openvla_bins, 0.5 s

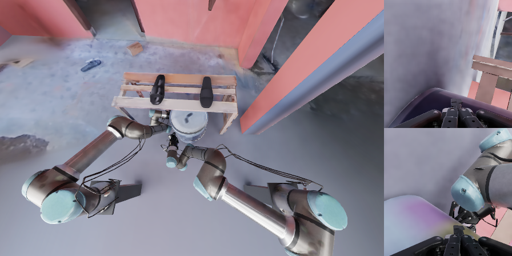R -162 51 1101, -4 -67 74, -53 -61 -59, 0. L -104 -109 1251, 91 10 41, 38 -60 -70, 0. Camera 1178, -1 -38 -92

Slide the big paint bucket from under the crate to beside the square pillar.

136 141 124 128 122 114 0 124 137 124 129 122 113 0
